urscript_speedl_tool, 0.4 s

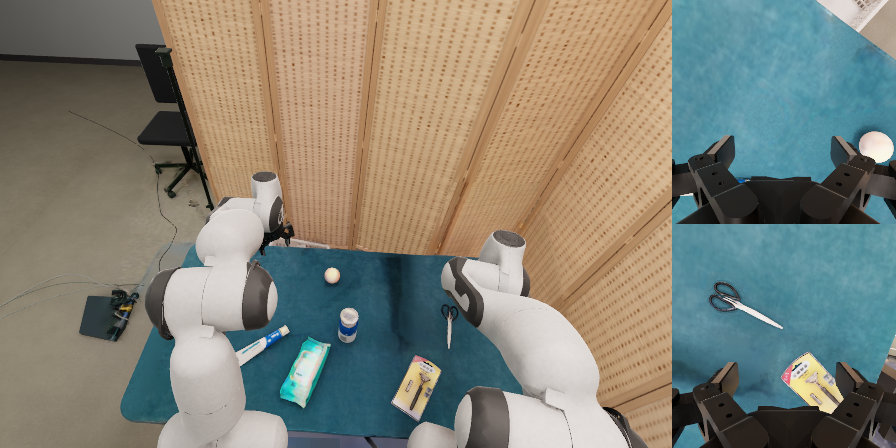R 443 887 489, 7 100 -3, 23 -5 -97, 85. L -186 927 750, 0 100 -1, 86 0 51, 84. Camera 1154, 3 73 69, 100 -4 0

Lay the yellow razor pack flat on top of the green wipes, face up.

speedl(in_tool([0.181, 0.350, -0.045, 0.03, -0.12, 1.00]), a=5) # right
rq_move(1) # right
speedl(in_tool([0.000, 0.000, 0.000, 0.00, 0.00, 0.00]), a=5) # left
rq_move(0) # left
